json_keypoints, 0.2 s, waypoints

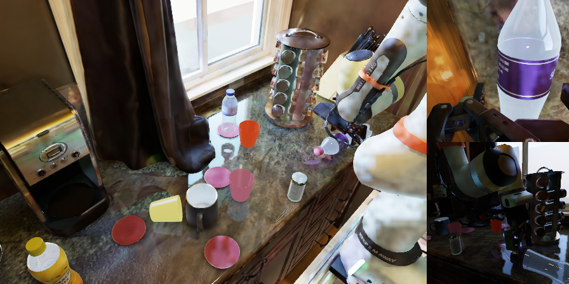R 272 -340 58, -5 -22 -97, 97 -23 0, 88. Camera -7 548 749, 55 -50 -66, -67 -74 0
{"arm": {"points": [277.9, -314.0, 174.4, 219.7, -328.1, 57.3, 324.7, -352.5, 57.7]}}

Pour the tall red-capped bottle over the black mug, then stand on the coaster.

{"arm": {"points": [280.5, -329.2, 149.0, 221.9, -342.3, 32.0, 326.8, -367.1, 31.9]}}
